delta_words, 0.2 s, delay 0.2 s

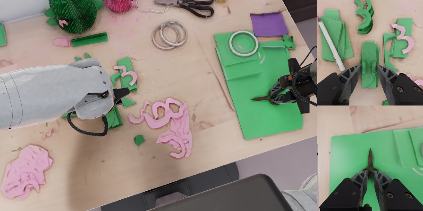R 336 768 241, -35 94 -3, -9 0 100, 12. L -149 762 210, -5 99 14, 93 0 36, 35. Camera 786, 0 96 27, 100 0 0

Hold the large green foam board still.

R down 1 tipaway 0 close 12 L down 2 tipaway 0 close 5
